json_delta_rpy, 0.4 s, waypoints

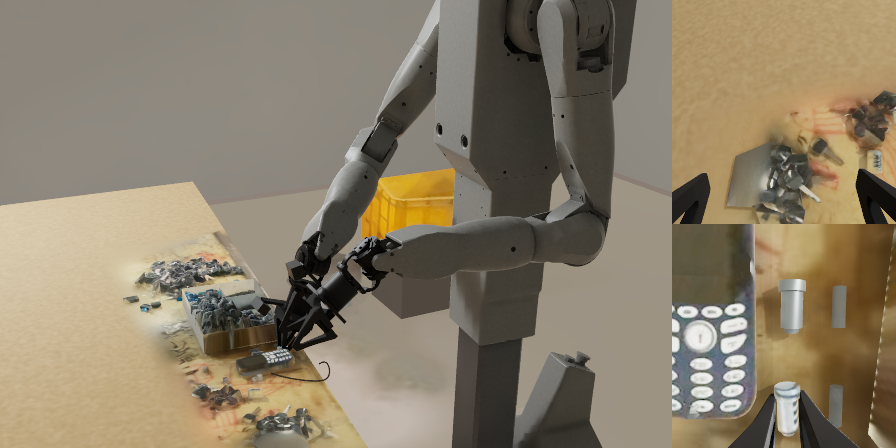R 538 12 14, 35 3 -94, 11 -99 1, 14. L 595 279 187, 79 7 -61, -2 -99 -14, 89. Base. Head 0 57. Camera 941 1515 874, -31 -89 -34, -94 33 0

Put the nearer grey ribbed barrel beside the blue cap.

{"right": {"position": {"x": -1.0, "y": 1.5, "z": 3.1}, "rotation": {"roll": 0.1, "pitch": 0.1, "yaw": 0.2}, "grip": 0.00}, "left": {"position": {"x": -0.1, "y": 0.1, "z": 0.0}, "rotation": {"roll": 0.0, "pitch": 0.1, "yaw": 0.0}}, "base": {"forward": -0.2, "left": 0.0, "turn_left": 0.0}}
